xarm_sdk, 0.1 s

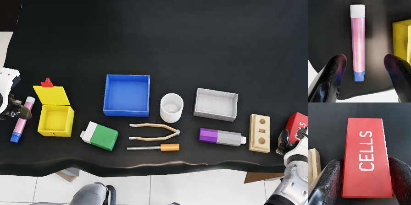R 365 -377 34, 79 -18 -58, -23 -97 -1, 46. L 248 346 60, 11 -3 -99, 2 -100 3, 44. Camera 91 -61 740, 37 9 -92, 24 -97 0
right.set_servo_cartesian([365.3, -376.9, 33.7, -179.2, -54.5, -14.1])
right.set_gripper_position(561)
left.set_servo_cartesian([248.1, 346.1, 59.6, 178.1, -6.4, 1.5])
left.set_gripper_position(536)

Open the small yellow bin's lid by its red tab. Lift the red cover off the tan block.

right.set_servo_cartesian([365.3, -377.0, 33.8, -179.2, -54.5, -14.2])
right.set_gripper_position(425)
left.set_servo_cartesian([246.6, 353.9, 56.6, 180.0, -3.2, 3.0])
left.set_gripper_position(547)
